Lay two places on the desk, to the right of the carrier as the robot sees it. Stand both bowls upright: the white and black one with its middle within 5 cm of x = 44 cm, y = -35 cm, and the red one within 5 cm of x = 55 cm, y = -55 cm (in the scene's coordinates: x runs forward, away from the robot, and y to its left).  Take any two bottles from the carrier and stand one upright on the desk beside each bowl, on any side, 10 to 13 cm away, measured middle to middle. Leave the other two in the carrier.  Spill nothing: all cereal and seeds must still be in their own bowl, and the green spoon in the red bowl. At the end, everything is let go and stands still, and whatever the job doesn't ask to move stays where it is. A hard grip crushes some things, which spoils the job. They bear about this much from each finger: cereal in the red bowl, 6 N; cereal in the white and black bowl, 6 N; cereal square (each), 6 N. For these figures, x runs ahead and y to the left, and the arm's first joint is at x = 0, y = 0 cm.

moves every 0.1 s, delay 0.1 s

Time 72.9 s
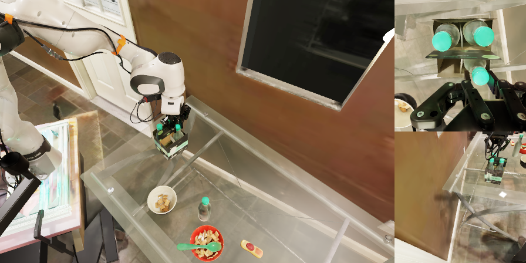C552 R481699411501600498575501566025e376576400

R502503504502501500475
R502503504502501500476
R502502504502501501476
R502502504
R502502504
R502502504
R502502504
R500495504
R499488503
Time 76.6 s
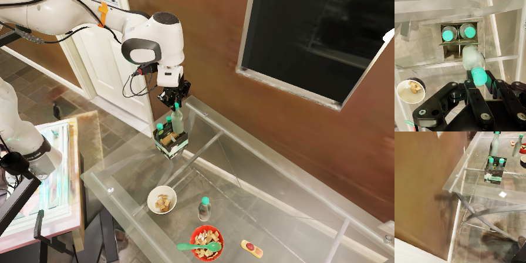C552 R482667412501600500575499566025e365570395

R499495498
R499495498
R499496498
R499497499
R499498499
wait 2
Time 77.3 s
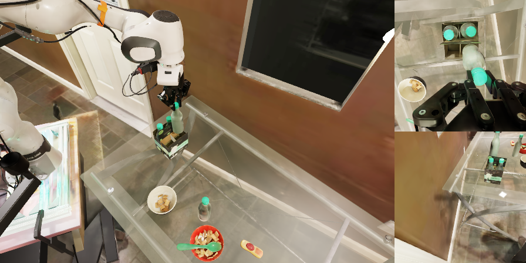C552 R481666412500600500575500566025e365570395

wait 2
R499498490
R500495480
R499494466
R499494457
R498496453
R496503452
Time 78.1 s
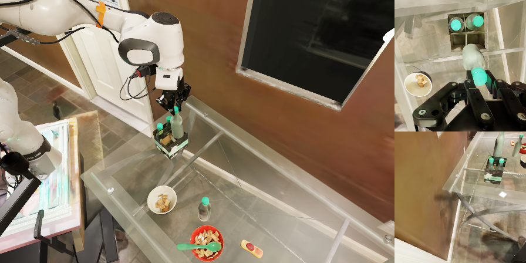C552 R482663400500600499577501564025e364569393

R493510453
R491516457501497500490
R490524461501497500490
R490530464501497499490
R491533467502497497490
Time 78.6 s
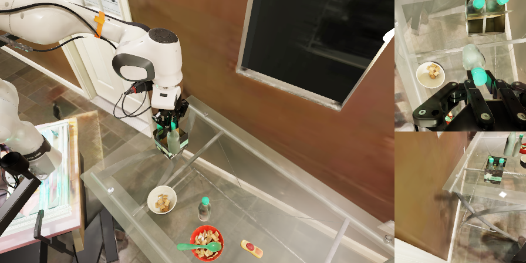C552 R479667383498600498577503563025e364569390

R491539470502497497490
R491542473502497497490
R491543476502497497490
R493546481502497497490
R496546485502498497490
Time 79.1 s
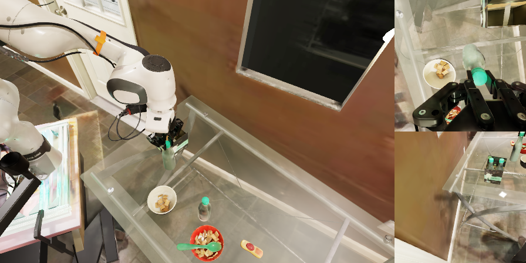C552 R474680373498600497577503564025e365569389

R498543489503498497490
R500538492503498497490
R501528494502498497490
R503524496502498497490
R504521498502498497490
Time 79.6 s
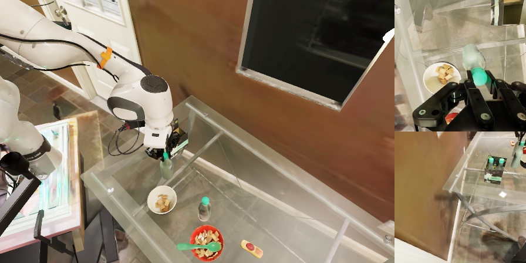C552 R472691370498600498576503564025e368571389

R504520498502498497490
R504520498502499497490
R504517498502499497490
R504517498503499497490
R504517499503498497490
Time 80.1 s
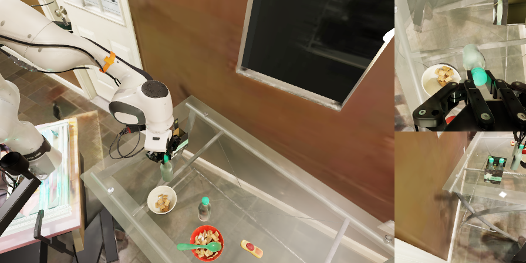C552 R472695370498600498577503564025e370572389

R504517498502498497490
R504516498502498497490
R504513499502499497490
R504511499502499497490
R504509499502499497490
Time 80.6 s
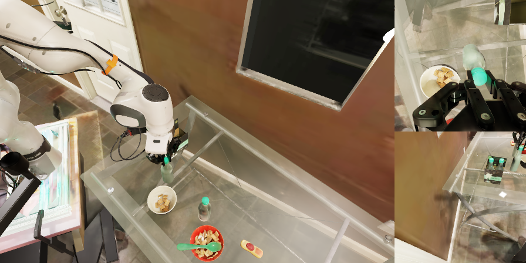C552 R472698369498600498576503565025e371572390

R504508500502499497490
R504508500502499497490
R504508500502499497490
R504508500502499497490
R504508500502499497490
R503508499502499498490
R501506499
R501503499
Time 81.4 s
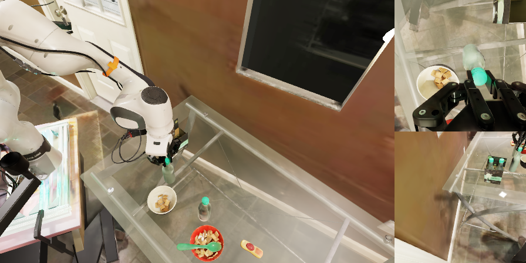C552 R473699369500600499576501565025e372573390

R500502500
R500502500
R500502500
R500502500
R500502500
R500502500
R499502501
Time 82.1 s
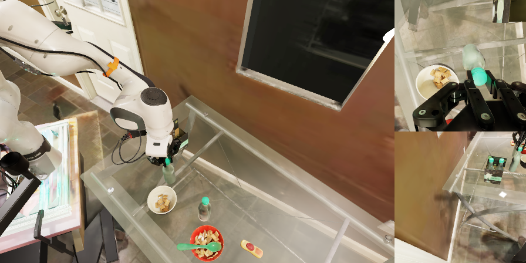C552 R473699369500600499576500565025e372573389

R499502501
R499502501
R499502500500500500519
R499502500500500500519
R499502500500500500519
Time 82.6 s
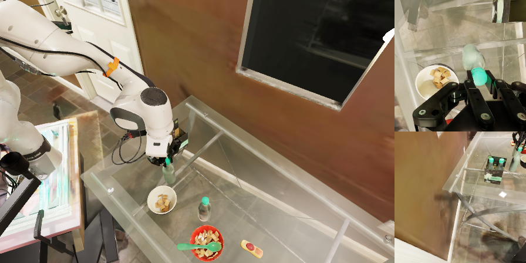C552 R473699369500600500576500565032e372573389

R499502500500500500512
hold
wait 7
R500489500
R500479500
R500461500500500500540
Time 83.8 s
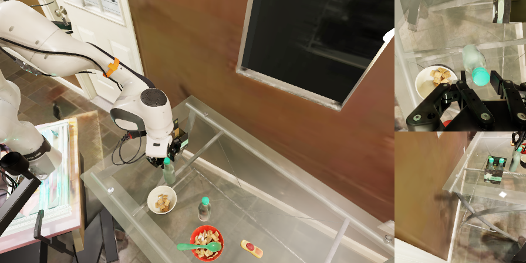C552 R473700369501600500576500565044e371572389

R499444500500500500540
R496430499500500501540
R494422498499500502532
R492441496498501503523
R492463496498502503514
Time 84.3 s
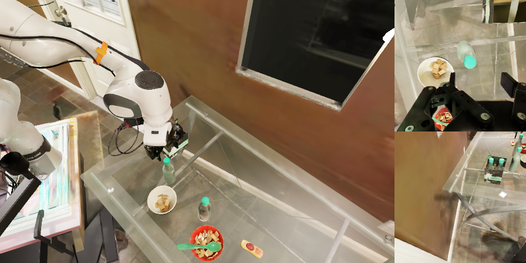C552 R475679370503600502574496567083e364569387

R492483495497503503505
R493494495497503504500
R494497495497503504500
R494497495497502504500
R494497495497502504500
R495497495497502504500
R495497495497502504500
R495497495497502503500
R495496495497502503500
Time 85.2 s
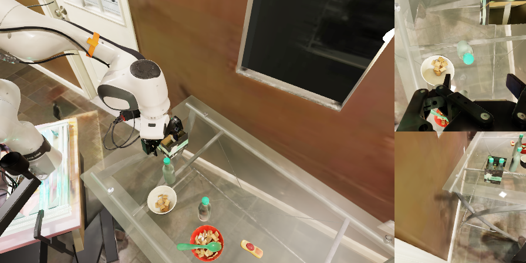C552 R474676371503600502574496567088e360568386

R495496495497502503500
R495496495497502503500
R495496495497502503500
R495496495497502503500
R496496496497502503500
R498496498498502502500
R500496500
R500497500
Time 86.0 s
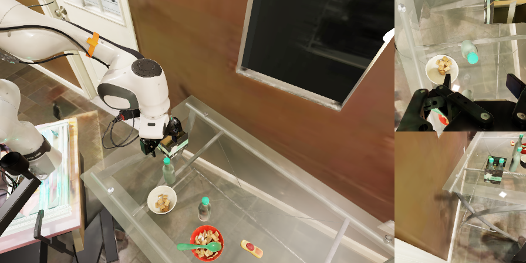C552 R473675369501600500575499566088e360568386

R500498500
hold
R500498501
R500498501
R500498501
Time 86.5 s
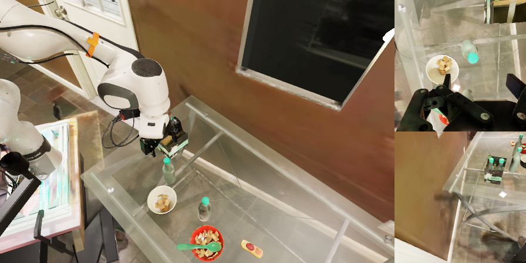C552 R473675369501600500575499566088e360568386

done
